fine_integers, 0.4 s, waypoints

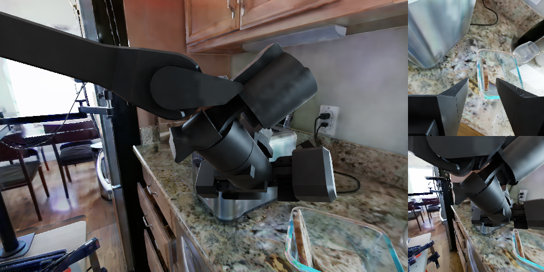R 493 -167 163, 68 11 -72, 45 -84 30, 41. Camera 263 -356 351, 47 83 -29, 87 -50 -2
49276,-16692,16311,26955,8389,11211,4119

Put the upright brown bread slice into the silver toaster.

53178,-17636,12521,26746,8940,10923,4121
